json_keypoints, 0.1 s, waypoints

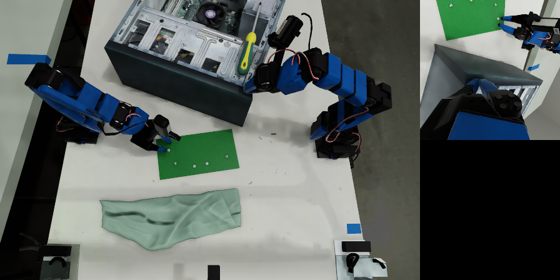R 35 -65 183, 8 65 -76, -15 76 63, 0. L -40 105 24, -11 -54 -84, -89 43 -16, 16. Camera -266 5 678, 34 -2 -94, 5 -100 4
{"right": {"points": [25.1, -143.0, 274.1, 36.3, -73.1, 176.6, 33.3, -57.9, 189.3]}, "left": {"points": [-27.2, 169.5, 124.0, -56.4, 112.7, 20.8, -24.2, 97.0, 26.8]}}

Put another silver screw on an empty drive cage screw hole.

{"right": {"points": [27.1, -142.7, 266.2, 38.3, -73.0, 168.7, 35.2, -57.8, 181.2]}, "left": {"points": [-28.8, 171.4, 121.5, -58.5, 114.0, 18.7, -25.2, 97.9, 24.9]}}
